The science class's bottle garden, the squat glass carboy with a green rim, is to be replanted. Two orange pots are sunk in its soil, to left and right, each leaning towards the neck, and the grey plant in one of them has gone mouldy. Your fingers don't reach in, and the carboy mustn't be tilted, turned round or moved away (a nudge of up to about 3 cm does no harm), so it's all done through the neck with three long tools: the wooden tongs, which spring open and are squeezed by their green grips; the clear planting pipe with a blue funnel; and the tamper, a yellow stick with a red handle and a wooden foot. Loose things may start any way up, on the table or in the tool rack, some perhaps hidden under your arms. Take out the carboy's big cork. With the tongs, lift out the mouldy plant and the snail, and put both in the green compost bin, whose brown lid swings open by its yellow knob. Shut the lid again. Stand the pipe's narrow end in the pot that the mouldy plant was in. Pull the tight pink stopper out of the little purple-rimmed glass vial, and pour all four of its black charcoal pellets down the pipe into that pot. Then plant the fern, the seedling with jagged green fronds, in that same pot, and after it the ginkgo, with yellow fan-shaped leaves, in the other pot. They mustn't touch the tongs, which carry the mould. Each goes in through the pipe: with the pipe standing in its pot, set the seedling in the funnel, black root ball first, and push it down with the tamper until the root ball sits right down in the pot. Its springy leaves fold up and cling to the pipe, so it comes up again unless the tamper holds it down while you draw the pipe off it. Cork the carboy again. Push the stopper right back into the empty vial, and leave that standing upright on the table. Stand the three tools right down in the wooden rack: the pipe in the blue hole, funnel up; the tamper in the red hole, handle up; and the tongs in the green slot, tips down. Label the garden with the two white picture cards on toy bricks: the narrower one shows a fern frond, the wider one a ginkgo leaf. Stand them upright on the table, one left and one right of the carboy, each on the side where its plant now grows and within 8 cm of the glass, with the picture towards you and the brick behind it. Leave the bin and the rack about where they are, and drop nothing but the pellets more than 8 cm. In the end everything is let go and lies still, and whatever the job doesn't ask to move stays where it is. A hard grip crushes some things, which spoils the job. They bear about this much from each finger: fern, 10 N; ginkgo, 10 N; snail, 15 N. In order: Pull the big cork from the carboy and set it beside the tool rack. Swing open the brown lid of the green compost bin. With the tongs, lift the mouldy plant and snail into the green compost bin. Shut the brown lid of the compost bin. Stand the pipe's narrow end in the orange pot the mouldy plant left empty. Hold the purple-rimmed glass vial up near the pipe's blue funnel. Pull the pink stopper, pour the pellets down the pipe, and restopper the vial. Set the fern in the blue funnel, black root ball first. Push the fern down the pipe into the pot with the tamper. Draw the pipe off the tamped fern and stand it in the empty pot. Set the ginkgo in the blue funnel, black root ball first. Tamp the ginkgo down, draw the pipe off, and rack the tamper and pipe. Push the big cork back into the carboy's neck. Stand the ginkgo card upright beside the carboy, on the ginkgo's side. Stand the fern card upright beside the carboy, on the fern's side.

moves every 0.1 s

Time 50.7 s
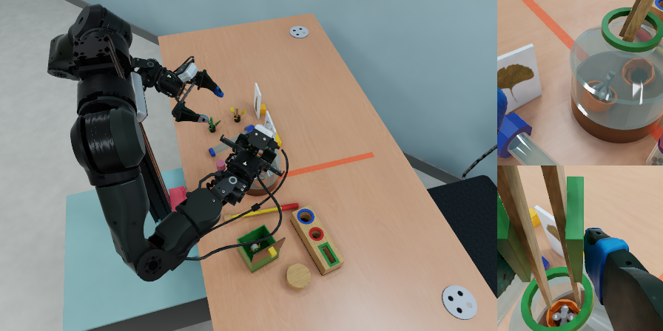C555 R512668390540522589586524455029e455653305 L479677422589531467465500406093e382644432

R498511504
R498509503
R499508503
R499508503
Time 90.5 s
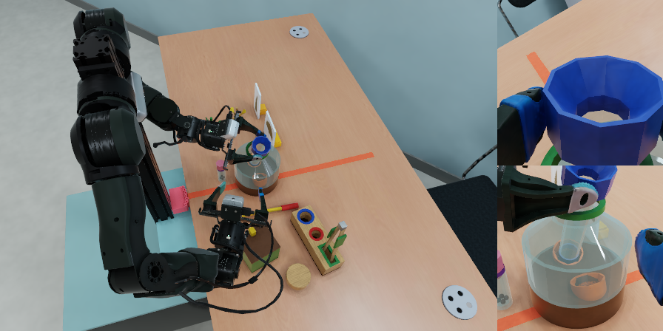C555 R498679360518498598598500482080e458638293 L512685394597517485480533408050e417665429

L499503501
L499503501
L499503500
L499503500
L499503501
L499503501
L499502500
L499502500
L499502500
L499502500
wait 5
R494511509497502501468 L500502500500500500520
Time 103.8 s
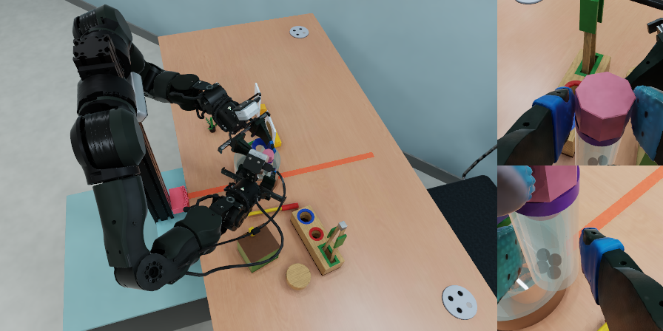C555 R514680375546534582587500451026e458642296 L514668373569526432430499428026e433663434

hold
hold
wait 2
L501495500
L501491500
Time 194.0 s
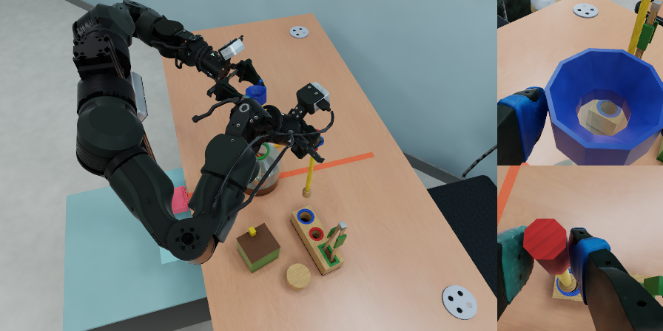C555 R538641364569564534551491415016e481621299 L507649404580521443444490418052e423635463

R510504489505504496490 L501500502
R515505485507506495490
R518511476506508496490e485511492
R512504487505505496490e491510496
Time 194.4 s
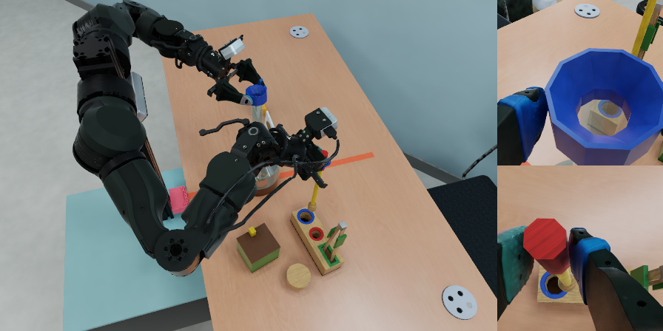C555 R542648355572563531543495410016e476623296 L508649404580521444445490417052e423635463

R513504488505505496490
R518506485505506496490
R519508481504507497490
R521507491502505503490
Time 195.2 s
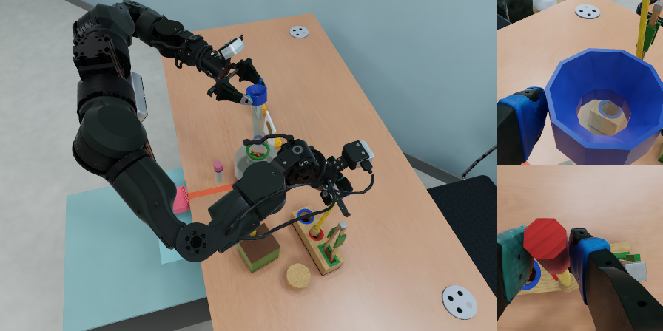C555 R555661347560577520532499405016e482628303 L508649404580521444445490417052e423635463

R518493511500500502490
R516498512500499502490
R515499512501498502490
R512495510501499500490
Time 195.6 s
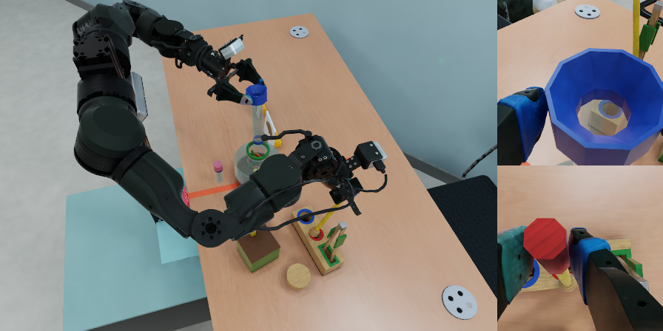C555 R558664347554583517531500405016e487628308 L508649404580521444445490417052e423635463

R510494509502499498490
R508495511502498496490
R507496510502499496490
R507497511503499496490
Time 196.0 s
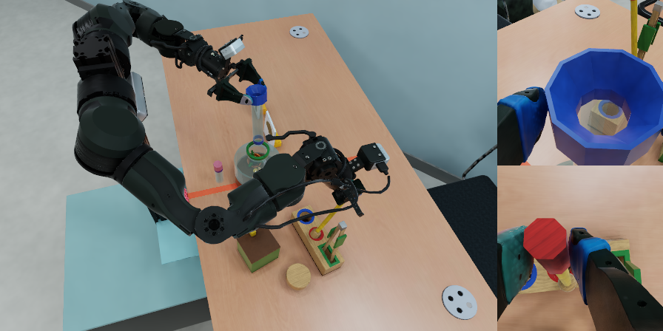C555 R560665348553583517531499405016e488629310 L508649404580521444445490417052e423635463

R507498511503498496490
R506497510502498496490
R505494510502498496490
R505491511503499496490
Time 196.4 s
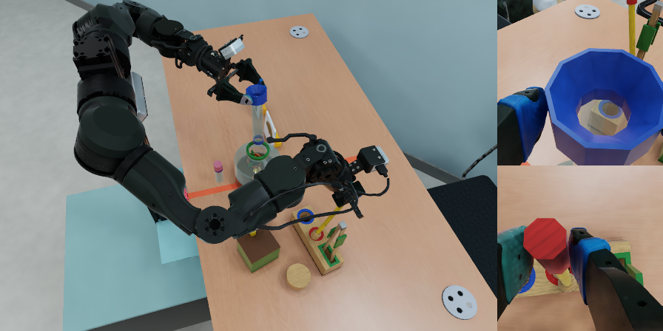C555 R560667348553583517531499405016e488629310 L508649404580521444445490417052e423635463

R505491510503499496490
R505490511503498496490
R506490511503498496490
R504492508502499497490
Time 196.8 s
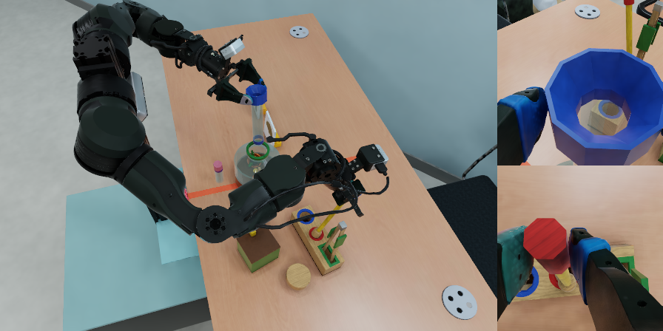C555 R560667349554582518532500405016e488629310 L508649404580521444445490417052e423635463

R503494505
R502495503
R501496502
R501499501
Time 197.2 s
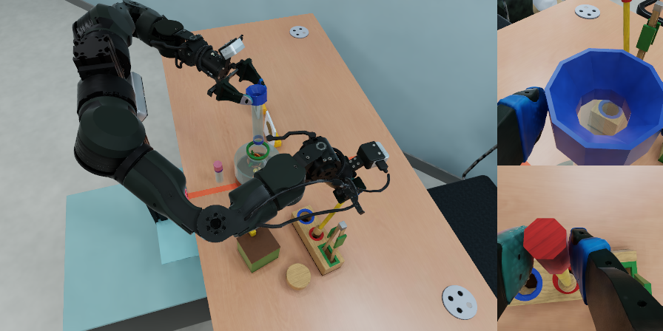C555 R561666350555581519533500405016e488629311 L508649404580521444445490417052e423635463

hold
hold
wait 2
R493497497
R486495495
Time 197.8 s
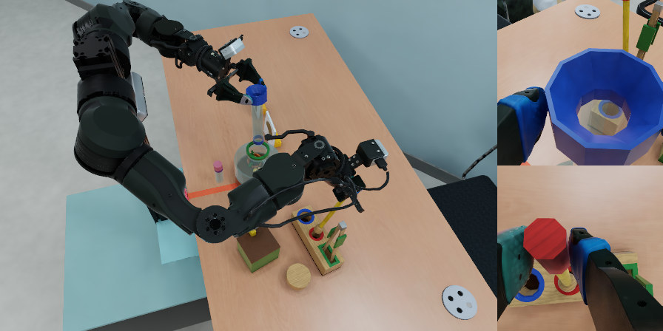C555 R560665350556581520533500406016e488629310 L508649404580521444445490417052e423635463

R493503496
R501516500
R504520502
R504520501
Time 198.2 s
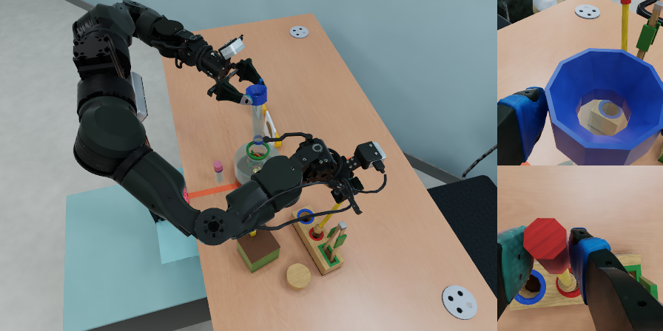C555 R560667350557580520533501405016e487630310 L508649404580521444445490417052e423635463

R504518499
R503517500
R491512496501500496490
R481509492502500492490
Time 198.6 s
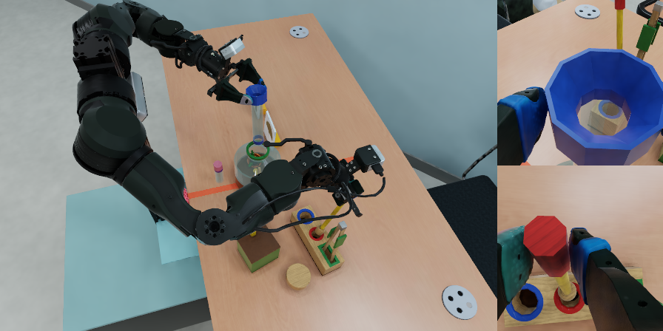C555 R562669351560577521533500406016e487632311 L508649404580521444445490417052e423635463

R476509490502500492490
R482510494
R484512494500500499490
R484512493500500499490
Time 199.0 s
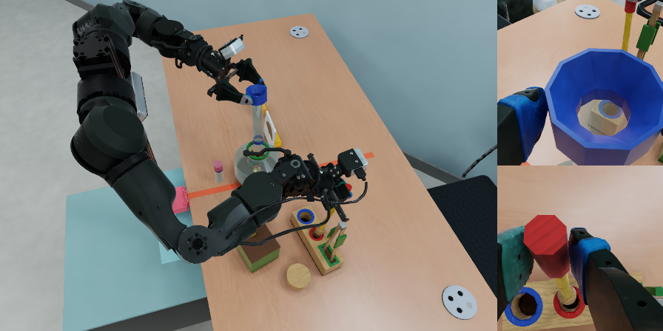C555 R557668350569568524533500406016e480633303 L508649404580521444445490417052e423635463

R483512493500500499490
R485513494500500500490
R485513494499500500490
R485513494499500500490
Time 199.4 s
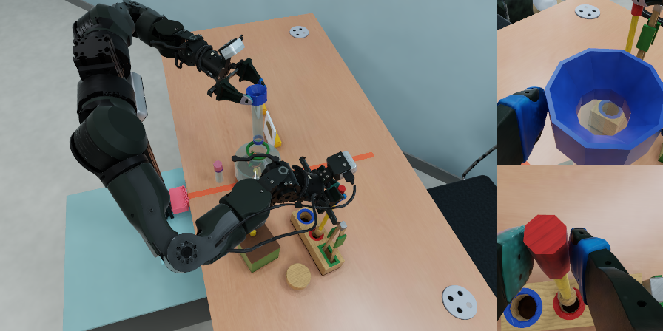C555 R554668348574562526533500406016e476633299 L508649404580521444445490417052e423635463

R485513493499500501490
R487514493500501502490
R490514494499501503490e493504498
R492514496498500504490
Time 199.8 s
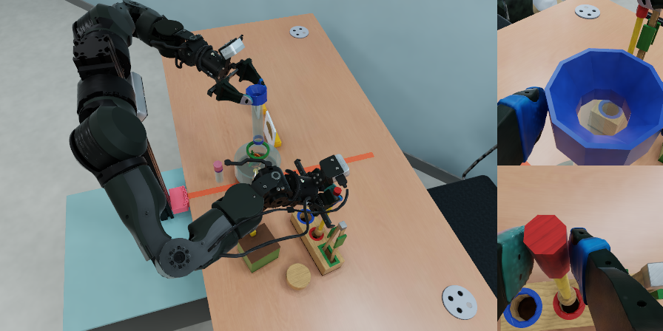C555 R552668347577558527533500406016e473633298 L508649404580521444445490417052e423635463

R492514496498500505490
R493514496498500505490
R493514496498501505490
R493513496498501505490
R494512496498501504490
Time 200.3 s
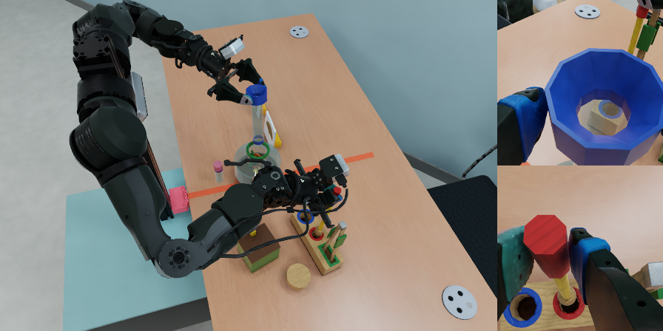C555 R552668347577558527533500406015e473634298 L508649404580521444445490417052e423635463

R494512496498500504490
R494512496498500504490
R494512496498500505490
R494513497498501505490
R494512497498501505490
R494512495498501505490
R494512496498500504490
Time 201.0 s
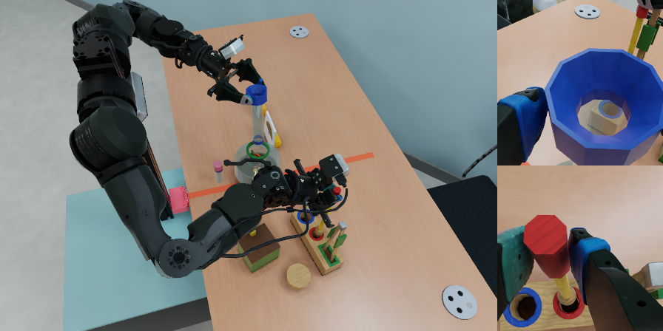C555 R552668348577558527533500406015e473634298 L508649404580521444445490417052e423635463

R494512496498500504490
R494501497498500505490
R494490497498500505490
R496489497499501503490
R502487500
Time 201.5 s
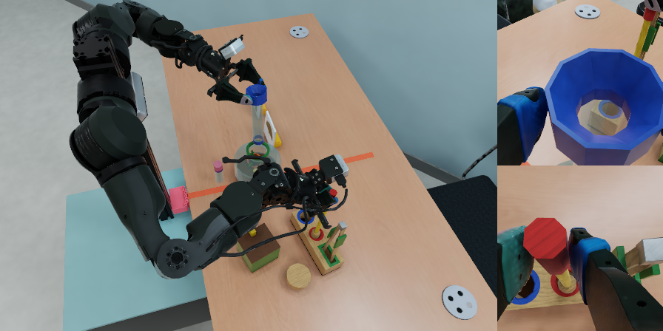C555 R549668346572565524532500405016e473632297 L508649404580521444445490417052e423635463

R507487503500500500490
R510487504499499502490
R519485507498499506490
R523485508497500509490
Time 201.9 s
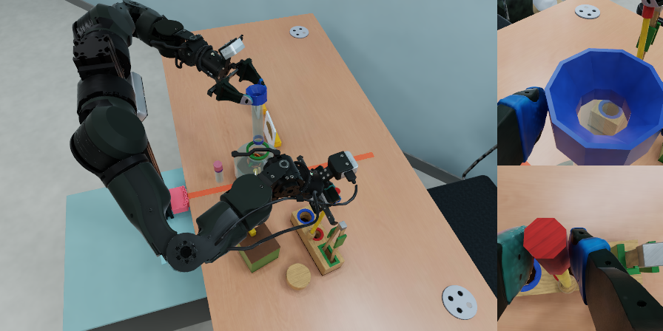C555 R551667347564574522533500405016e478632301 L508649404580521444445490417052e423635463

R525482508498500506490
R522484506499500504490
R518488504499500504490
R515489504499500503490
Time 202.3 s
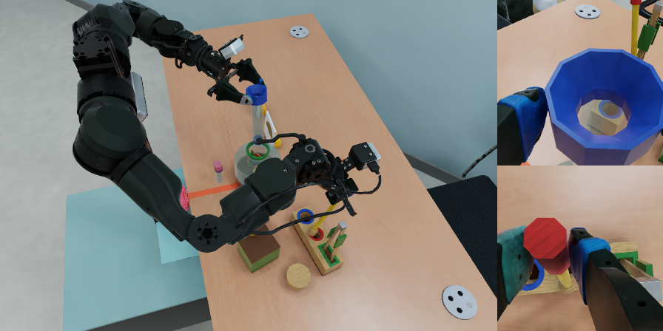C555 R557665349556580520533501406016e485631307 L508649404580521444445490417052e423635463

R511490503
R508492503
R506494502
R507496503
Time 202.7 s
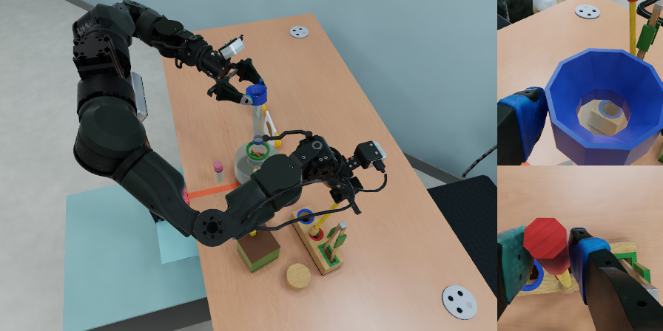C555 R559665349554582519532500405016e487630310 L508649404580521444445490417052e423635463

R508498503
R508499504
R507499503
R506497503
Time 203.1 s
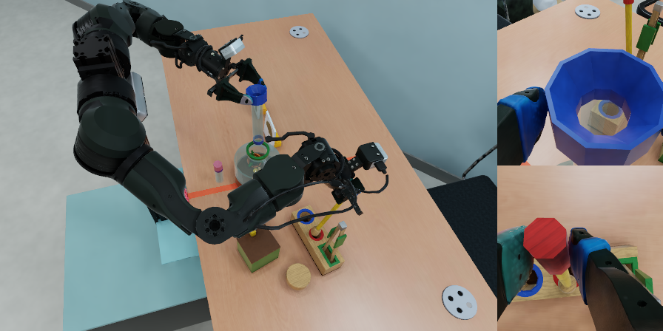C555 R560666350554582519532500405016e488630311 L508649404580521444445490417052e423635463

R505495502
R504494502
R504494503
R504493502
R504493502
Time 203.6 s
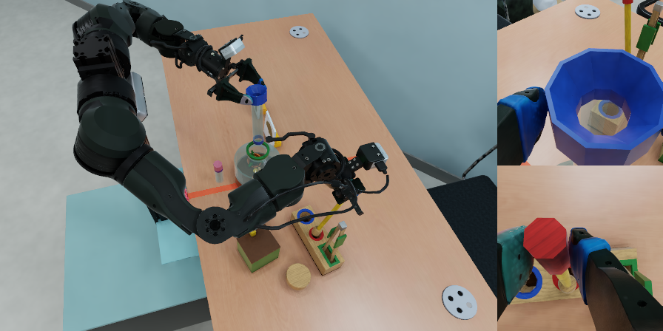C555 R560666350555582519532500405016e488630311 L508649404580521444445490417052e423635463

R503495502
R502497501
R501498501
R501498501
R501498501
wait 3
